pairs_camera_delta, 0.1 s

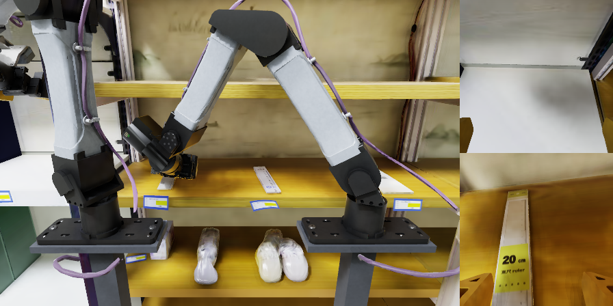R -146 37 743, -3 13 99, 99 10 1, 61. L -504 -144 670, -1 27 96, 100 -1 1, 93. Camera 293, 0 -96 -29

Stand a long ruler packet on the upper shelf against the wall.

R: position x=-16 y=-3 z=+11 rotation rx=-0.1 ry=-1.0 rz=+1.8 grip=-1 | L: position x=+0 y=+0 z=+0
